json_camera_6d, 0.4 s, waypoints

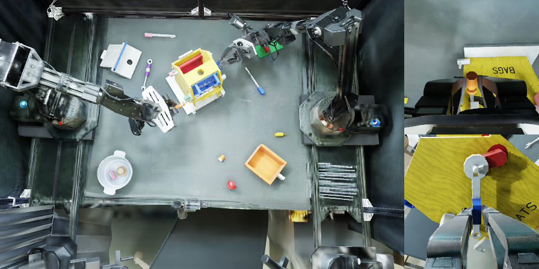R 63 -244 1003, -85 52 -9, -30 -33 89, 9. L -88 -93 984, 40 -9 91, -50 -85 14, 13. Camera 1064, 1 -19 -98
{"right": {"position": [0.063, -0.244, 1.003], "rotation": [-0.437, -0.784, -0.440, -0.301, -0.334, 0.893], "gripper": 0.009}, "left": {"position": [-0.088, -0.093, 0.984], "rotation": [-0.764, 0.514, 0.391, -0.503, -0.853, 0.139], "gripper": 0.013}}

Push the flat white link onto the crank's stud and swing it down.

{"right": {"position": [0.067, -0.236, 0.992], "rotation": [-0.495, -0.833, -0.247, -0.209, -0.162, 0.964], "gripper": 0.000}, "left": {"position": [-0.088, -0.093, 0.984], "rotation": [-0.763, 0.515, 0.390, -0.504, -0.852, 0.140], "gripper": 0.000}}
